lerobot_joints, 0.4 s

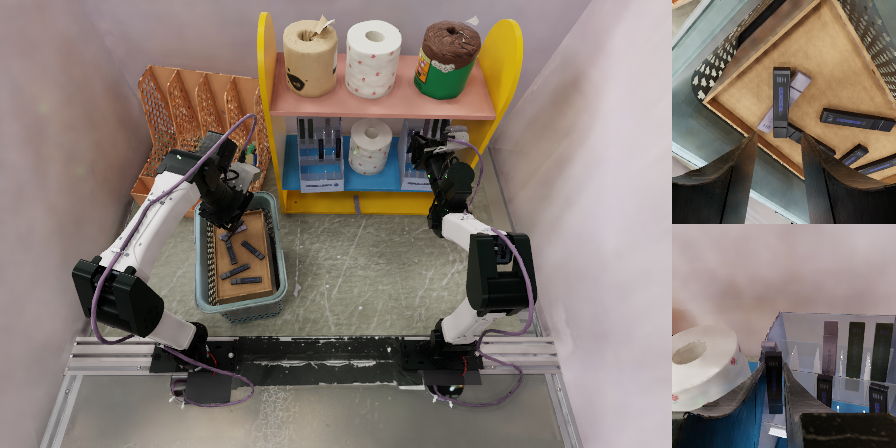R joints 2 94 47 59 -12 11, 486 -249 266, 95 23 23, 27 -95 -14, 13. L joints -18 86 86 -75 3 13, 264 222 194, 23 -11 -97, -51 -86 -2, 35. Camera -178 -8 951, 51 -3 -86, -1 -100 3
{"right_j1.pos": 2.0, "right_j2.pos": 93.5, "right_j3.pos": 47.1, "right_j4.pos": 59.1, "right_j5.pos": -11.7, "right_j6.pos": 10.8, "right_grip.pos": 14, "left_j1.pos": -18.4, "left_j2.pos": 86.2, "left_j3.pos": 85.7, "left_j4.pos": -74.9, "left_j5.pos": 2.5, "left_j6.pos": 13.1, "left_grip.pos": 39}

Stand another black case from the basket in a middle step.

{"right_j1.pos": 2.2, "right_j2.pos": 94.3, "right_j3.pos": 48.3, "right_j4.pos": 58.6, "right_j5.pos": -11.5, "right_j6.pos": 10.8, "right_grip.pos": 0, "left_j1.pos": -18.1, "left_j2.pos": 89.4, "left_j3.pos": 84.1, "left_j4.pos": -74.8, "left_j5.pos": 2.5, "left_j6.pos": 12.9, "left_grip.pos": 39}
